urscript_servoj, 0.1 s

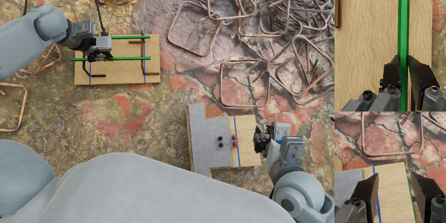R joints -67 14 -20 136 77 -16 45, 309 -209 266, 55 15 -82, 26 -96 0, 33. L joints 34 -28 29 -78 -17 13 48, 415 329 124, 13 -39 -91, -94 -33 0, 11. Camera 108 20 1174, 18 6 -98, 31 -95 0
servoj([-1.1628, 0.2381, -0.3414, 2.3702, 1.3375, -0.2813, 0.7807]) # right
rq_move(171) # right
servoj([0.5911, -0.4834, 0.5114, -1.3563, -0.2928, 0.2309, 0.8356]) # left
rq_move(227) # left

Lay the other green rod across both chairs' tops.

rq_move(168) # right
rq_move(174) # left
